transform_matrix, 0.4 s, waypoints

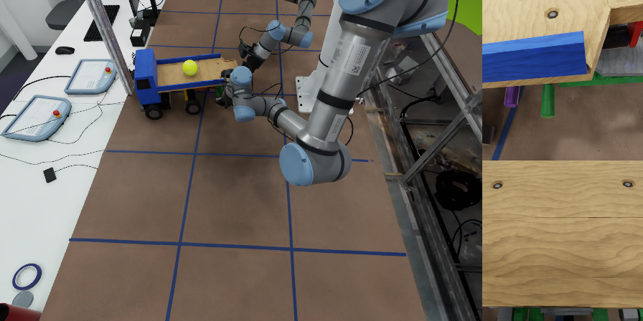R 428 -24 66, 55 12 -83, 22 -98 0, 0. L 483 152 63, 25 -40 -88, -96 -22 -17, 0. Camera 379 1118 998, 2 -57 -82, -100 -3 0
right matrix: 0.806 0.216 0.551 0.428 0.181 -0.976 0.119 -0.024 0.564 0.004 -0.826 0.066; gripper: 0.000
left matrix: 0.123 -0.961 0.247 0.483 -0.892 -0.216 -0.397 0.152 0.435 -0.171 -0.884 0.063; gripper: 0.000

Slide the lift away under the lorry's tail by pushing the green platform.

right matrix: 0.800 0.219 0.558 0.436 0.181 -0.976 0.124 -0.022 0.572 0.002 -0.820 0.067
left matrix: 0.123 -0.960 0.251 0.483 -0.891 -0.219 -0.399 0.151 0.438 -0.175 -0.882 0.064
